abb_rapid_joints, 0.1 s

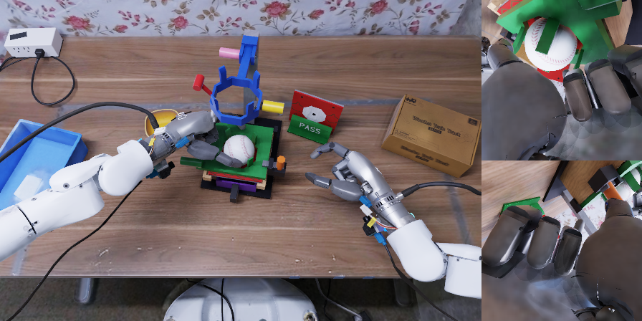R joints 7 -74 -121 -104 26 28 -46, 505 -169 130, 30 85 -43, -93 36 6, 37, tips -49 -137 236, -47 -184 236, -19 -143 134, -1 -140 129, 18 -149 122. L joints 4 54 81 -96 -11 -1 3, 560 -1 130, -15 -66 -74, 99 -10 -11, 86, tips -72 116 227, -73 218 226, -29 149 127, -8 150 123, 8 157 114. Camera 149 -4 863, 46 -1 -89, -4 -100 -1
T_ROB_R: MoveAbsJ [6.7,-74.4,-120.6,-103.6,26.3,28.4,-46.4], vmax, fine, tool0;
T_ROB_R: g_MoveTo 37.2;
T_ROB_R: Set_thumb [-49.4,-136.6,235.7];
T_ROB_R: Set_index [-46.5,-184.5,235.9];
T_ROB_R: Set_middle [-18.9,-142.7,133.7];
T_ROB_R: Set_ring [-1.1,-140.2,128.6];
T_ROB_R: Set_little [18.4,-148.8,122.4];
T_ROB_L: MoveAbsJ [4.5,54.2,81.2,-96.2,-10.8,-1.3,3.2], vmax, fine, tool0;
T_ROB_L: g_MoveTo 86.2;
T_ROB_L: Set_thumb [-71.8,116.3,227.4];
T_ROB_L: Set_index [-73.4,218.1,226.5];
T_ROB_L: Set_middle [-29.0,149.2,126.9];
T_ROB_L: Set_ring [-8.2,150.1,122.9];
T_ROB_L: Set_little [8.4,157.3,113.6];

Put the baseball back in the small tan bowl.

T_ROB_R: g_MoveTo 40.0;
T_ROB_R: Set_thumb [-49.4,-136.7,235.6];
T_ROB_R: Set_index [-46.5,-184.3,235.8];
T_ROB_R: Set_middle [-18.9,-142.6,133.7];
T_ROB_L: MoveAbsJ [3.9,54.4,82.2,-99.5,-8.0,3.7,4.3], vmax, fine, tool0;
T_ROB_L: g_MoveTo 88.3;
T_ROB_L: Set_thumb [-71.8,116.5,227.4];
T_ROB_L: Set_index [-73.3,217.9,226.5];
